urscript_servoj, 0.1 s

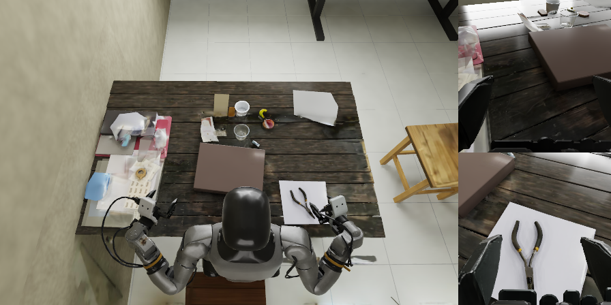R joints 25 -23 -59 -39 16 46 76, 168 -277 133, 79 34 -51, 38 -92 -1, 69. L joints 29 25 70 -36 -33 42 -72, 163 281 152, 89 -36 -28, -36 -93 4, 82. Camera -144 48 1091, 46 1 -89, 3 -100 1
servoj([0.4367, -0.3971, -1.0384, -0.6785, 0.2842, 0.8000, 1.3321]) # right
rq_move(41) # right
servoj([0.5019, 0.4300, 1.2170, -0.6280, -0.5752, 0.7265, -1.2562]) # left
rq_move(0) # left

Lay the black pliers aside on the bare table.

servoj([0.4628, -0.5058, -0.8933, -0.7217, 0.2216, 0.8940, 1.2546]) # right
rq_move(72) # right
